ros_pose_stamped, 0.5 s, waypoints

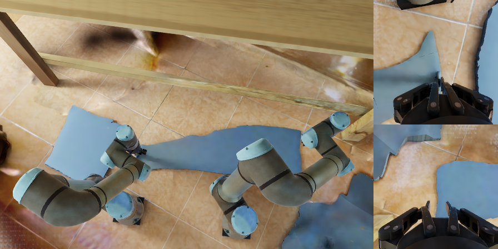R 416 -609 132, 0 0 -100, 3 100 0, 48. L 294 285 24, 0 -1 -100, 17 99 -1, 9. Camera -116 -36 1471, 39 5 -92, 12 -99 0
right_pose: {position: {x: 0.4160, y: -0.6091, z: 0.1318}, orientation: {x: 0.016, y: 1.000, z: -0.001, w: 0.001}}
right_gripper: {position: 0.0482}
left_pose: {position: {x: 0.2937, y: 0.2846, z: 0.0241}, orientation: {x: -0.083, y: -0.997, z: 0.006, w: 0.002}}
left_gripper: {position: 0.0091}

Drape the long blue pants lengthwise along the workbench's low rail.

right_pose: {position: {x: 0.4417, y: -0.6023, z: 0.0536}, orientation: {x: 0.014, y: 1.000, z: 0.000, w: 0.000}}
right_gripper: {position: 0.0478}
left_pose: {position: {x: 0.2938, y: 0.2841, z: 0.0245}, orientation: {x: -0.084, y: -0.996, z: 0.006, w: 0.001}}
left_gripper: {position: 0.0000}
